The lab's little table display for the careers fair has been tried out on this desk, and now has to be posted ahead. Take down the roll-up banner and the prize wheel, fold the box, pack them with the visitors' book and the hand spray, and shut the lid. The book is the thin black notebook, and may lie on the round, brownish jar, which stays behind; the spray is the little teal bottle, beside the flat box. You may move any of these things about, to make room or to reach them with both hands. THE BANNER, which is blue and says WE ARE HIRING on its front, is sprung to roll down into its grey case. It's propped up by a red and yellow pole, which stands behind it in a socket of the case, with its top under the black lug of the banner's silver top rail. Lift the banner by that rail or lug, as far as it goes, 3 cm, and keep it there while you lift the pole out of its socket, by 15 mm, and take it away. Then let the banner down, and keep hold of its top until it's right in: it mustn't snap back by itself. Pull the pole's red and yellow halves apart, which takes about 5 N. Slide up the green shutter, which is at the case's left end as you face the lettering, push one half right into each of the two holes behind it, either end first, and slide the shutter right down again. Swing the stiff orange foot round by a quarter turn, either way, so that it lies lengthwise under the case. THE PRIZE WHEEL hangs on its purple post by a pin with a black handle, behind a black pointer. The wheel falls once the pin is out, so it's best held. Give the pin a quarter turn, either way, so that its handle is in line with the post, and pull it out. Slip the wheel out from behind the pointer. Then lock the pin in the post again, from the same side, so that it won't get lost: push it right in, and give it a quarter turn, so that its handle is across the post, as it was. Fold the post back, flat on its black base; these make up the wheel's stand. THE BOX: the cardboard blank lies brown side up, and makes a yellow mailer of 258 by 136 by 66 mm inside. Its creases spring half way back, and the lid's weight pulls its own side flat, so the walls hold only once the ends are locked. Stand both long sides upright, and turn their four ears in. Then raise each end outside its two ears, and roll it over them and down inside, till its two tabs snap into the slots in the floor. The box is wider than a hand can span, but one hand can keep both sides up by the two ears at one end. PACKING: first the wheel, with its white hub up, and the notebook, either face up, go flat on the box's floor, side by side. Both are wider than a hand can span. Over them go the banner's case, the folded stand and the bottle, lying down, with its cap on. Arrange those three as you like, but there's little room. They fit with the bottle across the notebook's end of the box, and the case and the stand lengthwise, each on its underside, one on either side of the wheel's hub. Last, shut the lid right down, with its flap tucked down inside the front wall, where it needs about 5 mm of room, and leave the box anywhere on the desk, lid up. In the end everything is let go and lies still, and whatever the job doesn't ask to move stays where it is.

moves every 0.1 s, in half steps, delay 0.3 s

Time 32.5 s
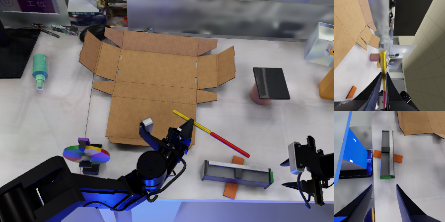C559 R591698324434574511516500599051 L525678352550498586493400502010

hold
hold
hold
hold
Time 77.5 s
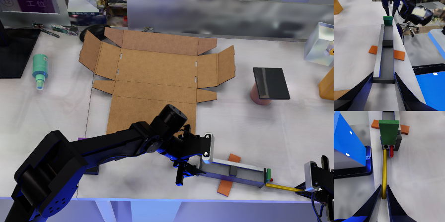C559 R606715318433573513521501598010 L543705334580559486486494401045

R500496504
R500496504
R500498504
hold
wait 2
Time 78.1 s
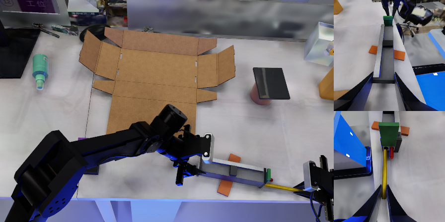C559 R605715318432572514521501598010 L543705334580559486486494401045

R498500502
hold
R492498502
R488500501
R484500503
R486500503
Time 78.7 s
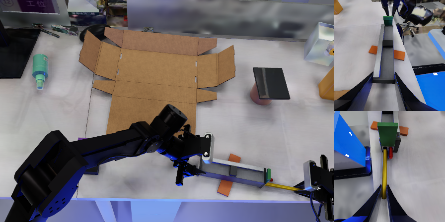C559 R605715319432572514521500598010 L543705334580559486486494401045

R486500503
R486500501
R490502501
R496502500
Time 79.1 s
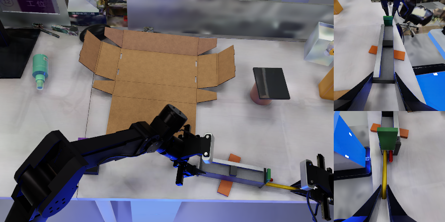C559 R603715319432572514521500598010 L543705334580559486486494401045

hold
hold
hold
R478500503
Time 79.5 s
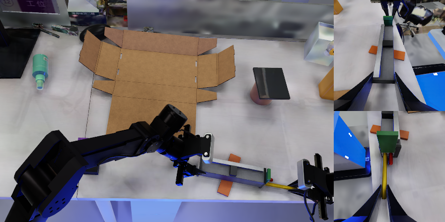C559 R601715319432572514521500598010 L543705334580559486486494401045

R456500506
R444500511
R444502511
R468502506
R488500503
R500500500500502500515
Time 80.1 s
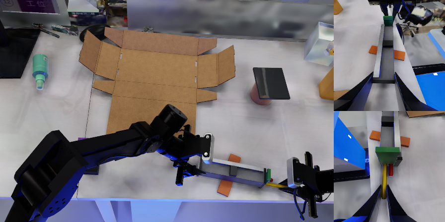C559 R595715321432572514521500598010 L543705333580559486486494401045

R502500500500502500515
R502502500500500500512
hold
R502500504
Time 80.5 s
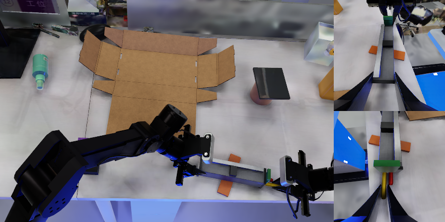C559 R590715321432572514521501598017 L543705333580559486486494401045

R502502504
hold
R518498503
R534494498498502500500
R544492494496502498500
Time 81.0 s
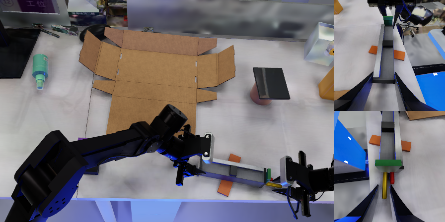C559 R590715321432572514521500598023 L543705334580559486487494401045

R544492492
R526502491496498496487
R508510492498498496487
R470510496496496498492
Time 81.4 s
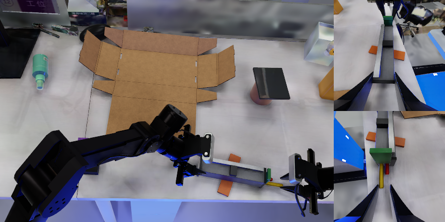C559 R596713323433572517523499597024 L543705334580559486487494401045

R444506503
R430500508
R432498510
R446500509
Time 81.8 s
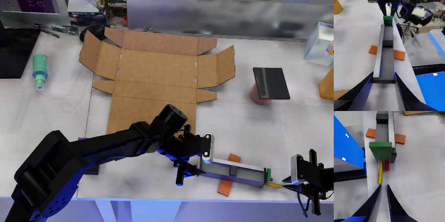C559 R596714323433573515522499598012 L543705334580559486487494401045

R460500506
R480500503
R490500501
R514472497
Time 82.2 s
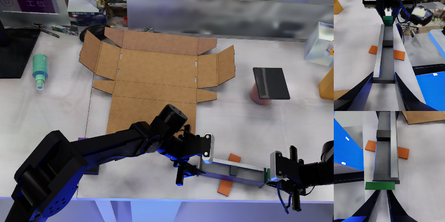C559 R584714324434574514521500598012 L543705334580559486487494401045

R532444492
R524420493500500502495
R503412490498500502495
R474432491496498502493
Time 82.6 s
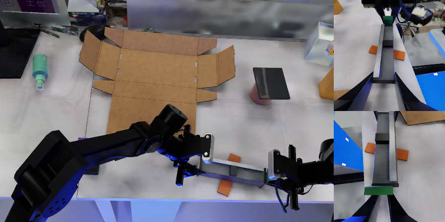C559 R584714325434574514522500598011 L543705334580559486486494401045

R458454496
R468494498
R488516497
R500528496
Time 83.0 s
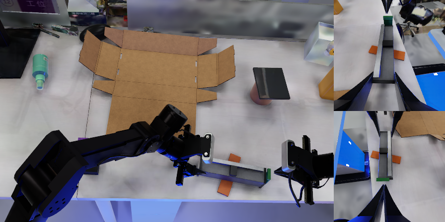C559 R586699325434574517522498597000 L543705334580559486486494401045

R502520496
R502518498
R500518498
R500520496
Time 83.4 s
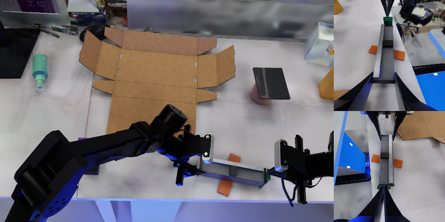C559 R582699325433573515521499598000 L543705334580559486486494401045

R500520496
R500520496
R500516496
R502510496
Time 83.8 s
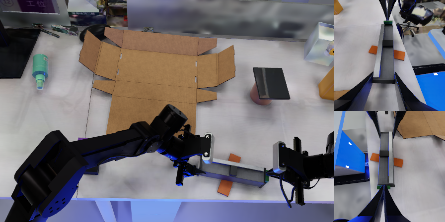C559 R582702325434573515522499598000 L543705334580559486486494401045

R502510496
R502510496
R504510496
R504510496
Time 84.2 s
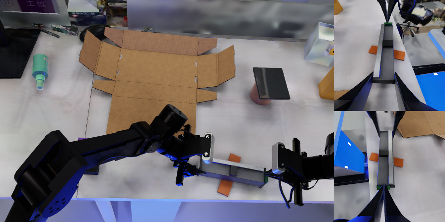C559 R582703325433572516522499598000 L543705334580559486486494401045

R504510494
R504510494496500496500
R504508494496500496500
R504508496
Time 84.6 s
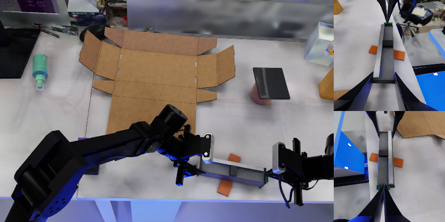C559 R582703325432572516523499597000 L543705334580559486486494401045

R504508496
R502508496
R504506496
R504506496
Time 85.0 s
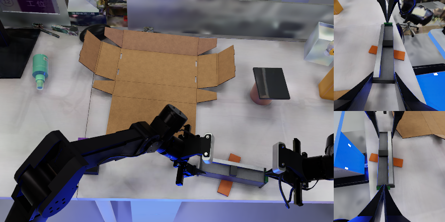C559 R582703325432572517523500597000 L543705334580559486486494401045

R504508496
R504508496
R504506496
R504506496
R502504498
R500500500500500500500
R497482480498510498514
R494464460496520496508
R492474454490532497513
R490486466492540498507
R491502476494544498515
R491502484496544496511
R490502493496544496517
